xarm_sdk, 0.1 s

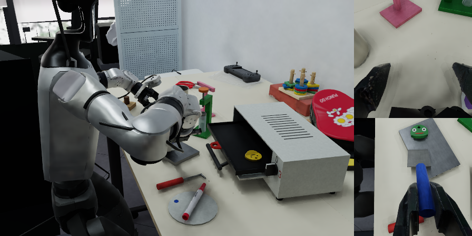R 225 -62 96, 3 64 -76, 100 -4 0, 15. L 305 293 32, 69 -43 -58, -53 -84 -1, 83. Camera -17 -776 510, 30 85 -42, 94 -33 0
right.set_servo_cartesian([225.4, -62.4, 96.2, 179.7, -40.1, 87.9])
right.set_gripper_position(154)
left.set_servo_cartesian([305.2, 292.5, 31.9, -179.5, -54.2, -32.7])
left.set_gripper_position(850)

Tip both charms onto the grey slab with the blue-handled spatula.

right.set_servo_cartesian([231.5, -76.1, 98.9, 179.9, -45.1, 86.2])
right.set_gripper_position(0)
left.set_servo_cartesian([305.3, 292.5, 32.0, -179.5, -54.2, -32.8])
